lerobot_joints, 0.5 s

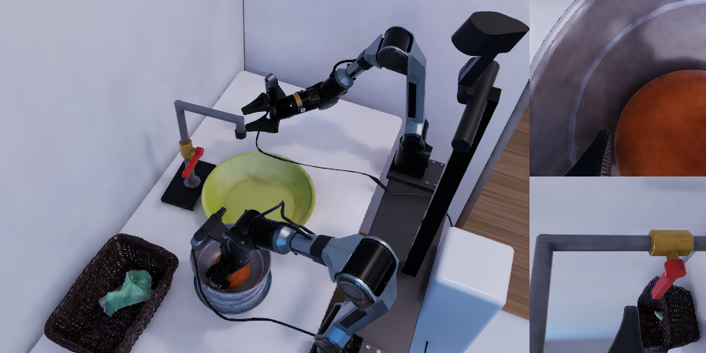R joints 6 103 -43 -46 -61 112, 416 -118 213, 70 71 -7, -3 -7 -100, 60. L joints -10 77 -48 0 49 0, 274 261 141, 27 -6 -96, -15 -99 2, 97. Camera -46 754 1186, 27 -57 -78, -90 -43 0
{"right_j1.pos": 6.2, "right_j2.pos": 102.8, "right_j3.pos": -42.6, "right_j4.pos": -45.7, "right_j5.pos": -61.5, "right_j6.pos": 111.8, "right_grip.pos": 60, "left_j1.pos": -9.8, "left_j2.pos": 77.1, "left_j3.pos": -47.9, "left_j4.pos": -0.1, "left_j5.pos": 48.8, "left_j6.pos": 0.3, "left_grip.pos": 97}

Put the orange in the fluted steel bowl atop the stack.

{"right_j1.pos": 6.2, "right_j2.pos": 102.8, "right_j3.pos": -42.6, "right_j4.pos": -45.7, "right_j5.pos": -61.5, "right_j6.pos": 111.8, "right_grip.pos": 61, "left_j1.pos": -10.2, "left_j2.pos": 65.2, "left_j3.pos": -57.4, "left_j4.pos": 0.1, "left_j5.pos": 60.4, "left_j6.pos": -0.1, "left_grip.pos": 97}
